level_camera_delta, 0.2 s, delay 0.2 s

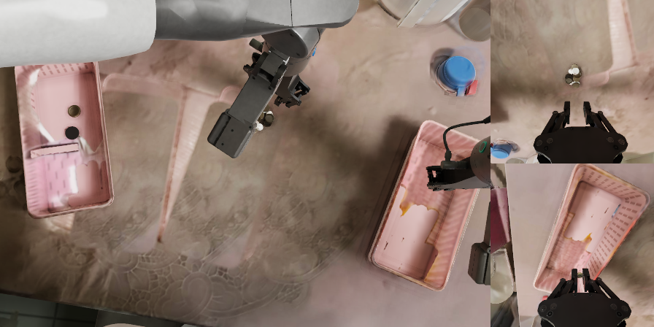R 332 755 124, 0 100 0, -100 0 -1, 9. L 95 767 255, 1 100 0, -83 0 56, 22. Camera 847, 7 98 19, 100 -8 0

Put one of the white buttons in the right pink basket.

R499555498499500500496 L498548499500500501499
